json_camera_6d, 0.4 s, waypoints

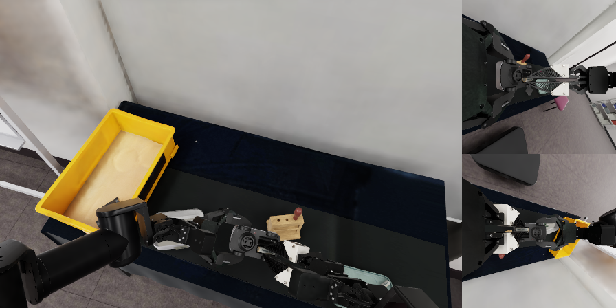R 99 257 863, -49 -3 87, 24 -96 10, 13. L 46 233 876, 85 25 47, -23 97 -11, 76. Camera 1058, 0 -53 -84
{"right": {"position": [0.099, 0.257, 0.863], "rotation": [-0.835, -0.264, -0.483, 0.244, -0.964, 0.105], "gripper": 0.013}, "left": {"position": [0.046, 0.233, 0.876], "rotation": [0.481, 0.019, -0.877, -0.232, 0.967, -0.106], "gripper": 0.076}}

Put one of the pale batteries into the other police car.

{"right": {"position": [0.099, 0.257, 0.863], "rotation": [-0.834, -0.264, -0.484, 0.244, -0.964, 0.104], "gripper": 0.029}, "left": {"position": [0.046, 0.233, 0.876], "rotation": [0.481, 0.019, -0.877, -0.233, 0.967, -0.106], "gripper": 0.036}}
